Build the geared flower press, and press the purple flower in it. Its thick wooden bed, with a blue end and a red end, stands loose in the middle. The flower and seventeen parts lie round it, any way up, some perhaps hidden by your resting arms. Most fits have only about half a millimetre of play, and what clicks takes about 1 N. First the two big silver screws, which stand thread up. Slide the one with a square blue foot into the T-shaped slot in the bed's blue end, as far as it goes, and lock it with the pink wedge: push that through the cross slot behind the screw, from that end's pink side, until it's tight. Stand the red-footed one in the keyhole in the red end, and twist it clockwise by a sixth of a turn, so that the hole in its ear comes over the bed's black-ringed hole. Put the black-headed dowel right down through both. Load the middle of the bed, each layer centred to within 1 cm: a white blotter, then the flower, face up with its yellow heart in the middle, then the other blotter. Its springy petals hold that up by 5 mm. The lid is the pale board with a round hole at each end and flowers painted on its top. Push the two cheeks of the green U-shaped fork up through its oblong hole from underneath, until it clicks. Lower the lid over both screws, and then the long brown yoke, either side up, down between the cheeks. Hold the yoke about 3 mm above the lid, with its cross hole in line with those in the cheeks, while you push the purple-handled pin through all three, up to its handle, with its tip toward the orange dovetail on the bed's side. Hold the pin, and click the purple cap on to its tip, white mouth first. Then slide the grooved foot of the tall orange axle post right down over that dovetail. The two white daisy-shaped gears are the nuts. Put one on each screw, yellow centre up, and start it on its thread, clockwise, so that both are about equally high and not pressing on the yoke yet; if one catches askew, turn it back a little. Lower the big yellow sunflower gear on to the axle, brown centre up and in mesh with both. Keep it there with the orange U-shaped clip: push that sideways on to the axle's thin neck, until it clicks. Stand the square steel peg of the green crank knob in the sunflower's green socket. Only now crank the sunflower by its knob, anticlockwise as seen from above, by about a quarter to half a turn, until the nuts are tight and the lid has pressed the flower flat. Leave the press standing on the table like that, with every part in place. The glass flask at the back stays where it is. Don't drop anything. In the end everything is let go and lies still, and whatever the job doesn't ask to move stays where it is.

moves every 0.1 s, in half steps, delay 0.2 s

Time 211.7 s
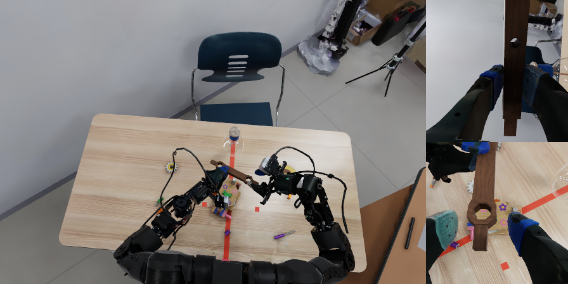C564 R531743336426557535552517584042e586731274 L509752352577511563505597477015e439739275

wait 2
R494504503498502500500
R486508505
R477516508496504500500
R475518510
R478514506
R484512505
R487512507
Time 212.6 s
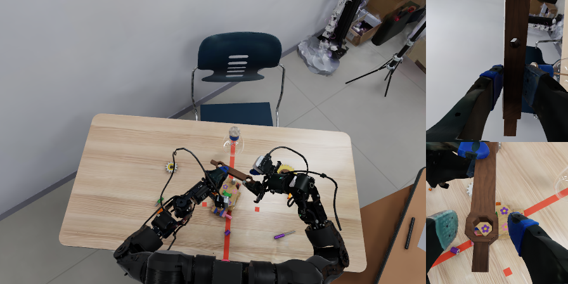C564 R526746338426558535553518583042e584733276 L509752351577511563505597477015e439739275

R489512507
R490508505
R490508505
R490508505
R490508505e501496508
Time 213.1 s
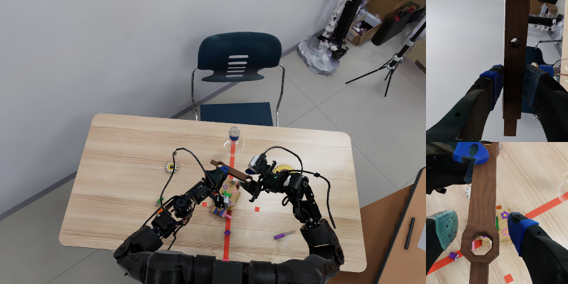C564 R523749340426558535554518583042e581734277 L509752351577510563505597477015e439739275

R492506503e503494506
R498504502498500498460
R504502502498502498460
R502500502500502498473
R502500498500500500479
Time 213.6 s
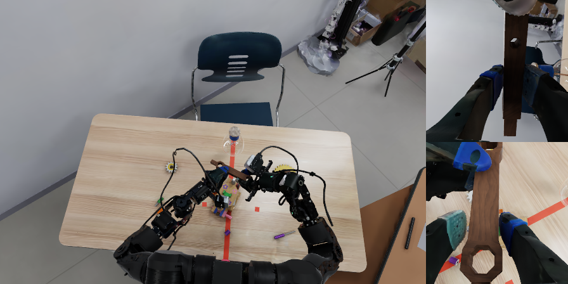C564 R521750341426558535554518582022e581734278 L509752351577510563505597477015e439739275

R502502498498500500479
R502502500498500500479
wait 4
L500500500500500500517
L500500500500500502517
L500500500500500502513
hold
hold
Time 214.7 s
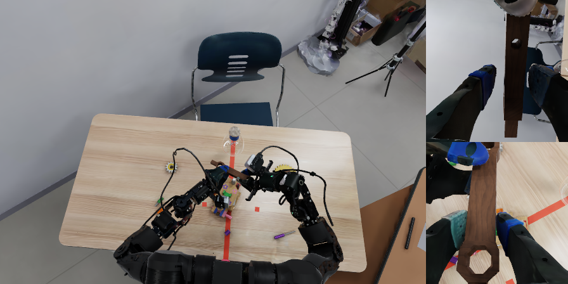C564 R521750340426558534553519582022e581734278 L510751351578510562505597478030e438738275

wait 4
L487498489
L474496478
L474502480
L477504484
L478500484
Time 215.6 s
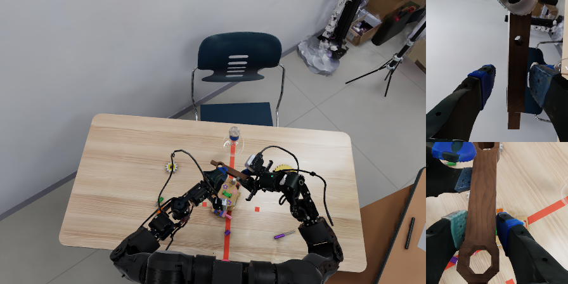C564 R521750340426558534553519582022e581734278 L507751349578511562504597478030e436737273

L481500486
L485500487
L487500489
L485500489
L485500489
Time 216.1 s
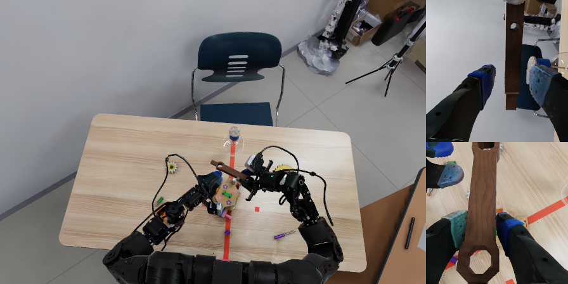C564 R521750340426558534553519582022e581734278 L503751345578511562504597478030e432734270

L489500491
L494500497
L496500500
hold
hold
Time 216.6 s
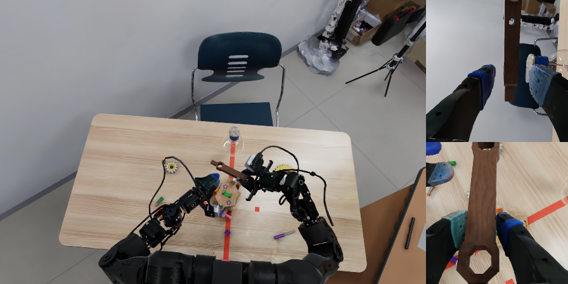C564 R521750340426558534553519582022e581734278 L501750344578511562505597478030e431732269

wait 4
R511506507512504501490 L505490490488500501511
R521512514524510502490 L510482479474502504511
R533528515540510502490 L528468457453506508506
R540528517554508503490 L537464446437506512500
R542534498554494503490 L549468441434510508500
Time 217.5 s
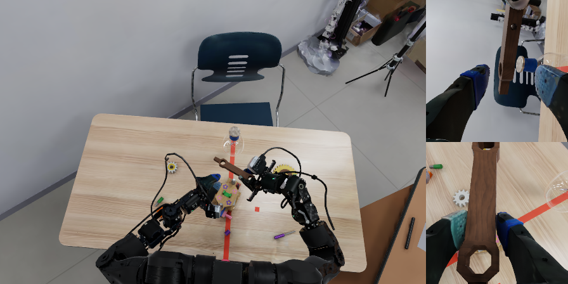C564 R525752345428550549557503582022e583735273 L503751338577529557500589455040e430731271

R539534483552482501490e530484453 L555486445432510508500
R539540464542470500490e542466476 L559510459442508507500e543516575
R535542447536456497490 L565520466454508502500e539504575
R536540433522446500490 L543532484468506507500
R540536426514442503490 L534522497484504501500
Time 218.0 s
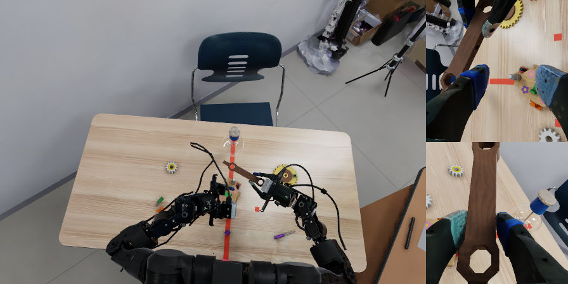C564 R534759340415523548539464585022e588733263 L515753323575561525489548413040e436733281

R537528445506456501490 L518510500494502501500
R529522459500470500490 L510504497e492478523
R514506481500486502490e508484517 L504500500e488476519
R506502497e507488509 L494500505
R502500502 L496500504
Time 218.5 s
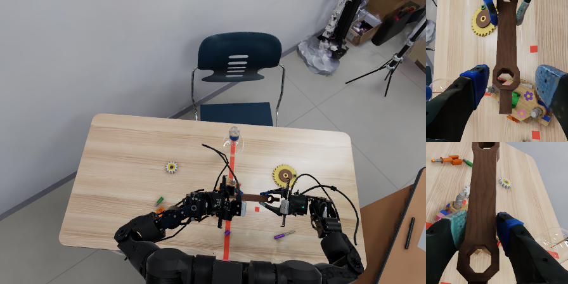C564 R540766326403519516507459591022e591728267 L520755321576563518488541409040e439733287

hold
hold
hold
hold
hold
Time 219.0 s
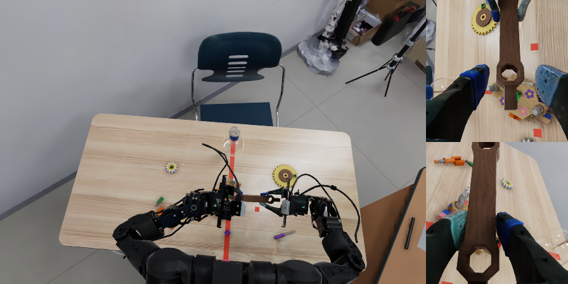C564 R541766326403519516507459591022e592727268 L519755322575563519488541410040e438732288

hold
L504508502
L508516503
L515524507502502500500
L523526506e508492517
L518522502e502486522
L513512507
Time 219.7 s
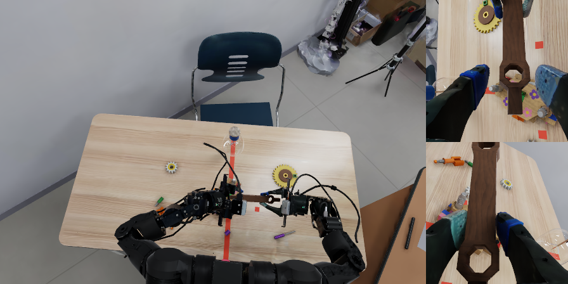C564 R541766326403519516508459591022e592727268 L521760323575563519488542410040e440732289

L513506511
L517508507
L514504503502500498500
L514504503e503492514
L514508501e503490516
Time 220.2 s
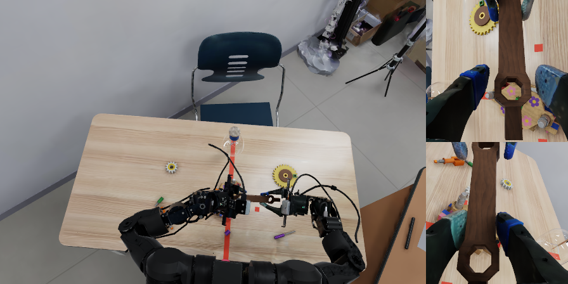C564 R541766326403519516508459591022e592727268 L524762326575564520487543411040e441731292

L512508505
L510502505
L508498501500500498460
L504498498500500498460
L502498498500500498474
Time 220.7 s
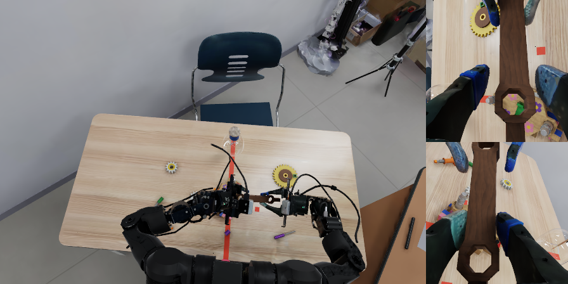C564 R541766326403519516508459591022e592727268 L526764326575563520487543411026e442731294

L502498500500500498479
L504498500500500498479
L504498500500500498479
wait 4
R500500498500500500516
R500500498500500500516
R500500500500500500513
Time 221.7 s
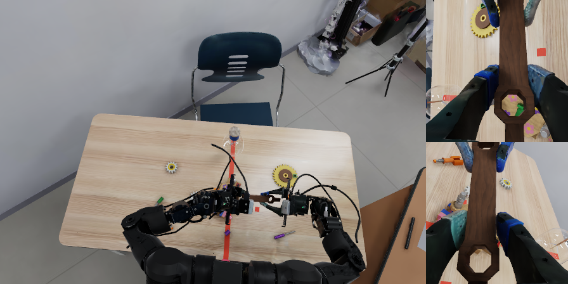C564 R541766327403519517508459591024e592727268 L526764326575563520488543410022e443731294

L496502498
L496502498
L496502500
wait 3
R518498496
R532494493
R534498495
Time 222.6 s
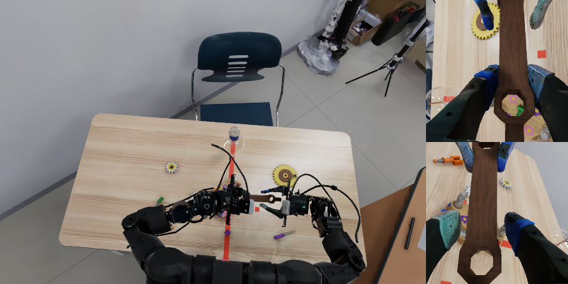C564 R541765326403517516508459591037e592727268 L527764326576562520488543410022e443731294

R528496496
R522496496
R522496496e512480503
R518498496e510480505
R518498498
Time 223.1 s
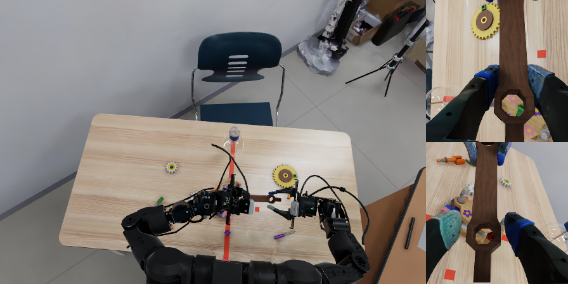C564 R548764325403518516508459591037e594724268 L527764326576562520488543410022e443731294

R516496499
R516496499
R514496499
R508498499
R504500500
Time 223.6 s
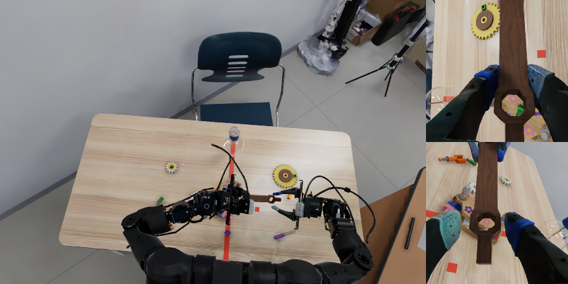C564 R551763324403518517508459591037e595722268 L527764326576562520488543410022e443731294

hold
hold
L490500505495486494490
L481498508491474489490
L467506511484452479490
L457514516478436474490
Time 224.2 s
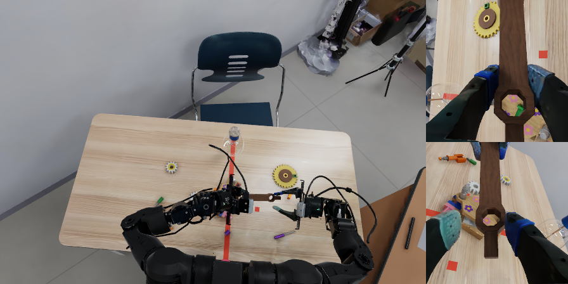C564 R551763324403518517508459591037e595722268 L525763327576560525497541409022e441732291

R490510505495508507540 L453538510473434470490
R481520512487518513540 L455548510473432468490
R462538519476532526529e482530496 L454570506473432470490
R450550525469544535510e471544491 L455584508473430470490
R438562524465548537500 L464596503473442472490
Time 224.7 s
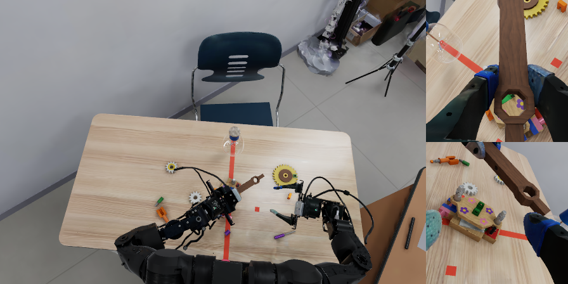C564 R548765328405509529524467591077e592726267 L516770331564547560560517422022e440738279

R432564524465550539500 L472600500478450476490
R446546521473540533500 L482580500485466485490
R461534511480530524500 L493558495489482491490
R487516507491516511500 L500524500497492494490
R496508500496504504500 L500508502
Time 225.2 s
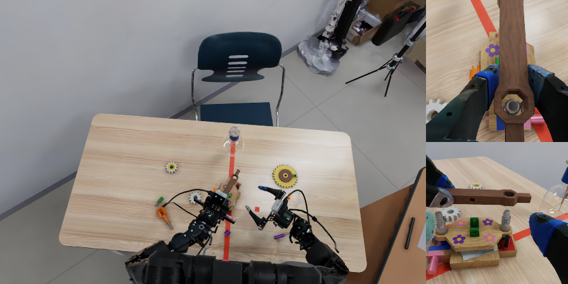C564 R534777333421496561561502579079e584737264 L511789331547548574586494449022e445744268

hold
hold
hold
hold
L502506498
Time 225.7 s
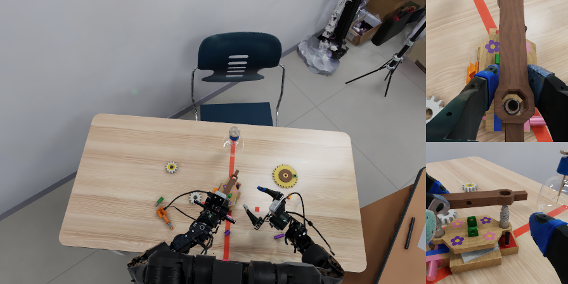C564 R533779333422496563563504578079e582738263 L511790332547547575586493450022e447745268

L504512496
L506516495498502500490
L506512495
L502510498
L502512500
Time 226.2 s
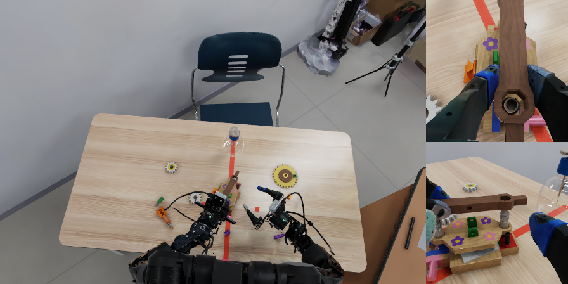C564 R533779333422496563563504578079e582738263 L512792332547548574586493450022e448746267

L502512500
L502506498
hold
hold
hold
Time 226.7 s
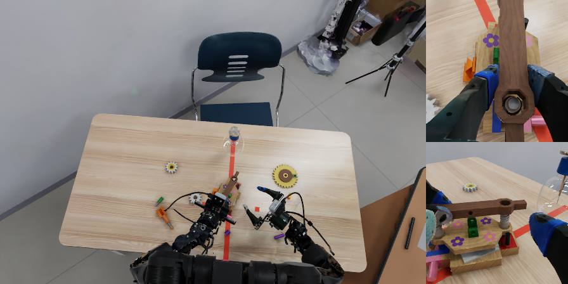C564 R533779333422496563563504578079e582738263 L512794332547547575586493450022e448746267

L502504498
L504508498
L502510498
L502510498
L500510500
L500510500
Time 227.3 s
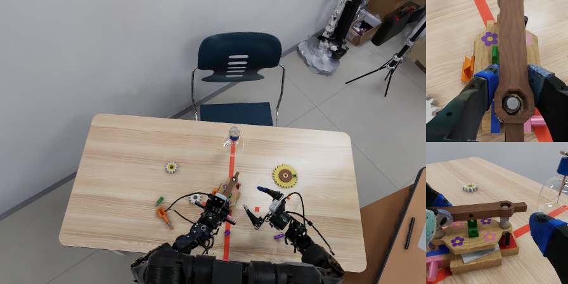C564 R533779333422496563563504578079e582738263 L512795332547547575586493450022e449746267

L500508498
hold
hold
hold
L502508500
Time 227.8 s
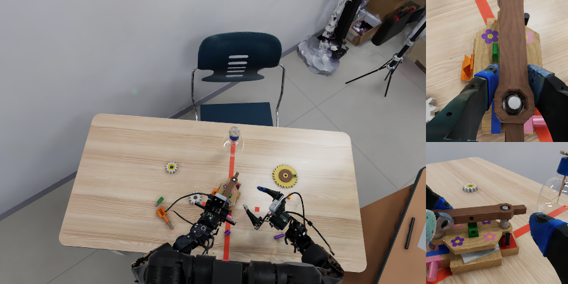C564 R533779333422496563563504578079e582738263 L512796332547547575586493450022e450747267

L502514500
L502512500
L502510500
L502512500
L500512500
L502510500
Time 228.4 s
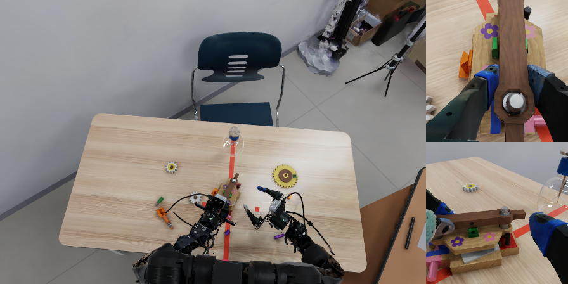C564 R533779333422496563563504578079e582738263 L512799332547548575586493450022e451747267

L502512500
L502512500
L500512500
L502506500
L502504498
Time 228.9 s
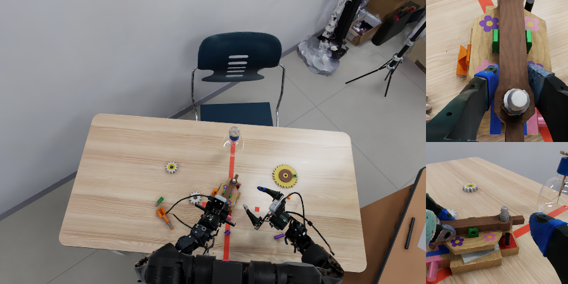C564 R533779333422496563563504578079e582738263 L512802332547548575586493450022e452748267

hold
hold
R521504490490510499470 L500502500500500500524
R544512480482522498470 L500502500500500500524
R573524461468538497483 L500502498500500500520
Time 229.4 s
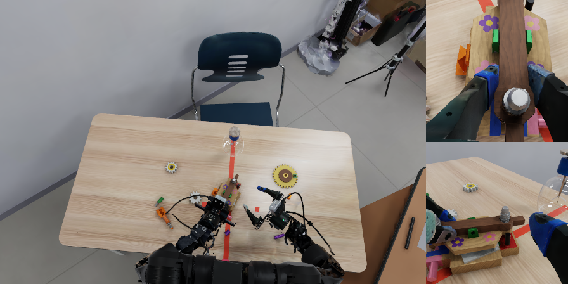C564 R534779333424497565565507576067e583737260 L512802332547547575586493450025e452748267

R590534448456552498500
R583536438449558496500 L489484493
R571536438447560497500 L480470484500498504500
R553532439448560501500 L474454480498498502500
R545532440448560499500e498480450 L472446478
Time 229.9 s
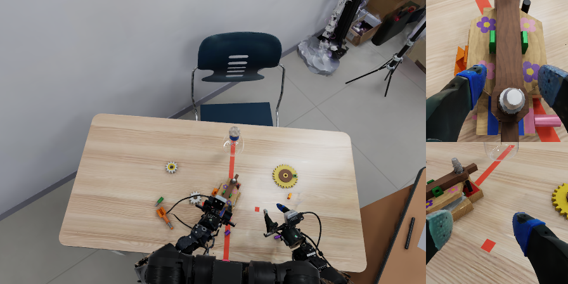C564 R556787322464529589592525530051e590730245 L511799331546547575587493451045e449746267

R531532441450560498500e482500455 L455438490496498502505
R523532444450562500500 L438438499494496505505
R505532445450562502500 L417440513493494507500
R496528452452562500500 L405446518489496509500
R485534463458554502500 L394452527489496511500
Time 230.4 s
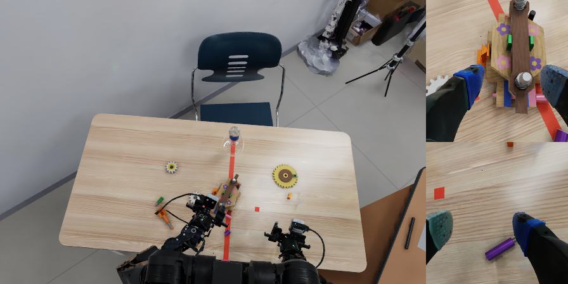C564 R566797307515569571591519463051e582730235 L501785328544553572588491453049e437738265

R502544458460560500500 L388460532489494513500
R499546464470540503500 L382472532489492513500
R493530491486518501500 L380480533489492513500
R504512500496506498500 L378494533487490513500
R498506498 L381504535487490513500
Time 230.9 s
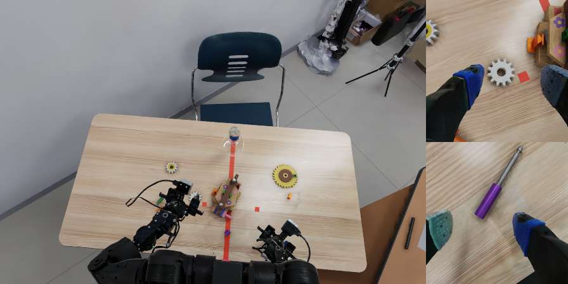C564 R564805302534584541573504431051e552743230 L475777334538565566590491458049e425725266

Re470500501 L406506528491492511500
Re464500501 L430502524497494508500
R498502496 L467500513
L485496509
L498496504
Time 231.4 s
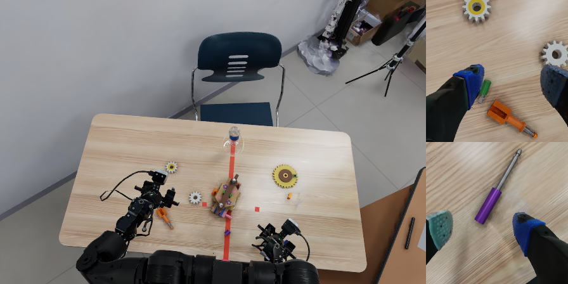C564 R563805302534585541572505430051e547744231 L456780338529573562593493463049e421717267

L500494504
L500496502
L500496504
L498496502
L498496502
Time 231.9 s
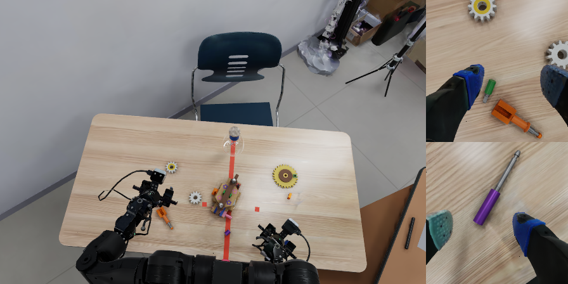C564 R563805302534585541572505430051e546744231 L456779338529573562593494463049e421717267

hold
hold
hold
R500506502
R500512502
R500514502502500498500
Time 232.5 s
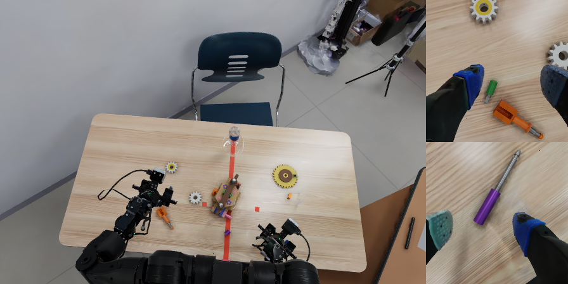C564 R563806302534585541572504431051e546744231 L455779339529573562593494463049e421717267

R500514502
R500514504
R500514504
R501514506
R498516504
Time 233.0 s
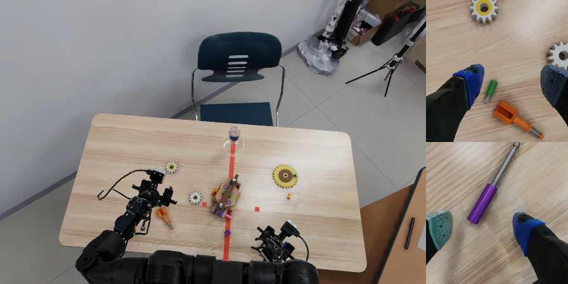C564 R563809301535585540572503431051e545744232 L455779339529573562593494463049e421717267

R500510504
R500510504
R503510508
R503514508
R503510508
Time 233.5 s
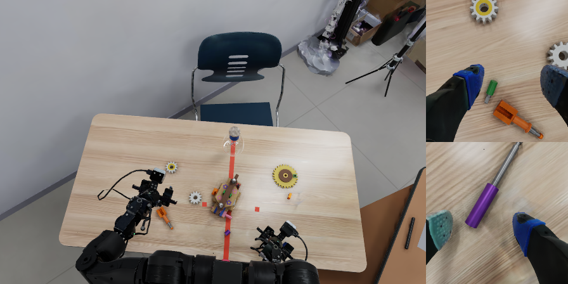C564 R563813301535585540572503431051e545745233 L455779339529573562593494463049e421717267

R503510506
R500510504
R500508500500500500460
R500500500500500500460
R500500500500500500464
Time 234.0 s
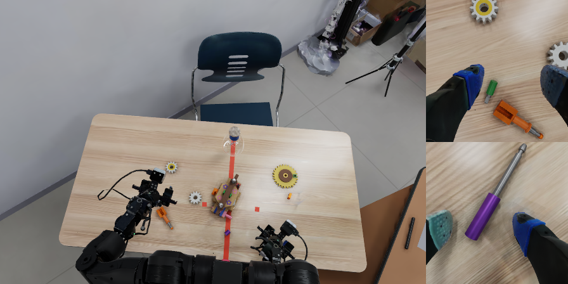C564 R565814303536583543572504431037e545746234 L455779339529573562593494463049e421717267

R500500502500500500483
R500500502500500500489
R500500500500500500490
R498482502500492500490 L519502490509506493531
R494462505500486498490 L538504481519512486531
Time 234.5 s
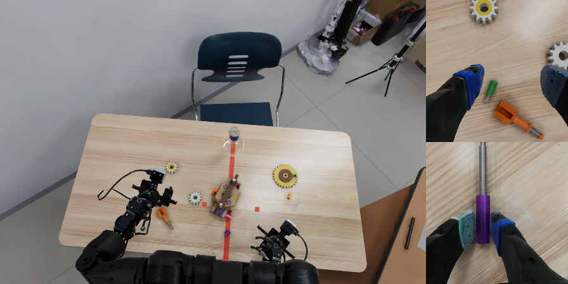C564 R565814304536583543572504431011e546745234 L455779339529573562593494463049e421717266

R485456517502468496490 L564514456530520477518
R470462529502452500490 L583518444540526470500
R463470537504436500490 L594526429539530466500
R460474542504428500490 L592524432541528464500
R457478540502426498490 L591518440545526464500
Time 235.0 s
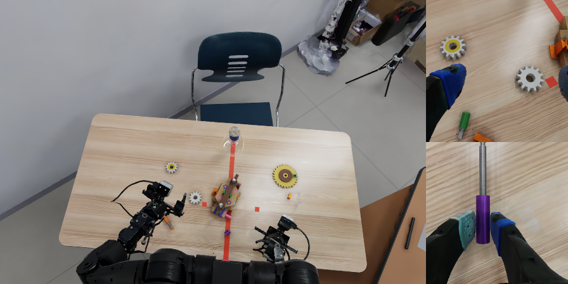C564 R560806307520583552591504458011e554744233 L471779333555539574582492443079e424721262

R460478544504428498490 L594514446547526464500
R458478544504428500490 L577512459534520471500
R461480540502428500490 L558506477524514478500
R461480540502426498490 L529500491515506489500
R464482541502428498490 L512502499
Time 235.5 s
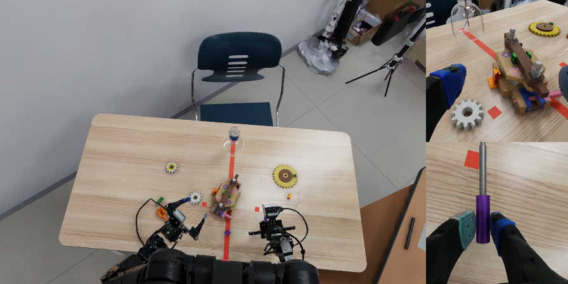C564 R549801316483582554597504524011e568743240 L490782322575496566566496425079e433735258

R460480542504428500490 L506498501
R462480542504430498490 L504500500
R461490540502440498490
R459498540502450500490 L504500500
R468506529502470502490
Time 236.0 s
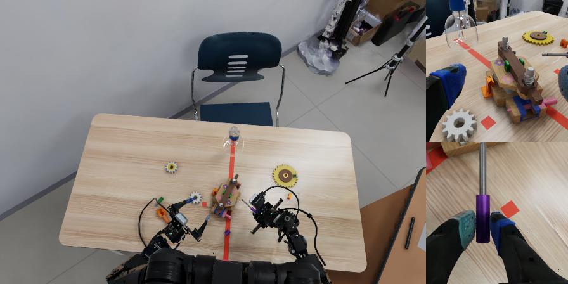C564 R539798324455583534563502578011e576743256 L491782322575494566566496425079e435737258

R476508520502484502490e508488543
R489506509500492500490e514488527
R500502504
R504498504
R502498504
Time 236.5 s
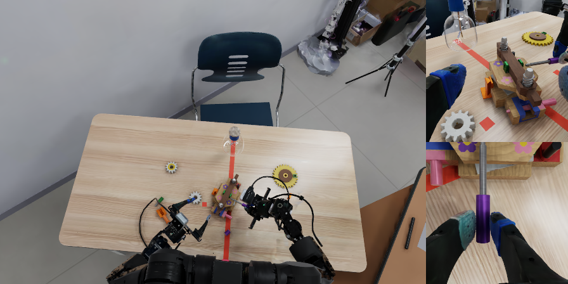C564 R534800327449582526549502587011e576742266 L492782322575494566566496425079e436738258

R502498504
R500498504
hold
hold
hold
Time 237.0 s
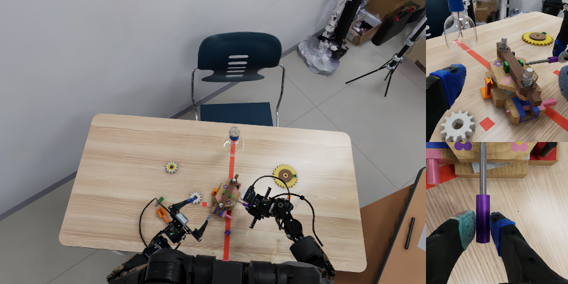C564 R534799328449582527549502587011e577741267 L492782322575494566566496425079e436738258

hold
R503502506
R503506510
R501506508
R498504502e511490511
Re513490509
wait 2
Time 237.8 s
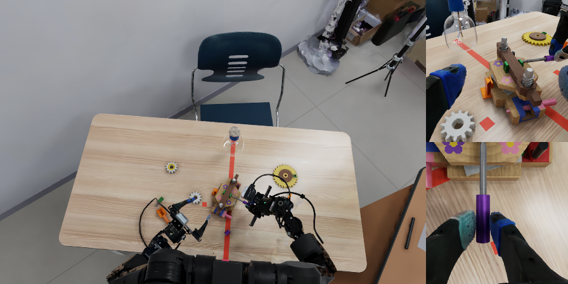C564 R534800329449582527549502587011e577741268 L492782322575494566566496425079e436738258

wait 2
R496502498
R492502501
R492500503
R490498505e509490515
R494500505e511488515
hold
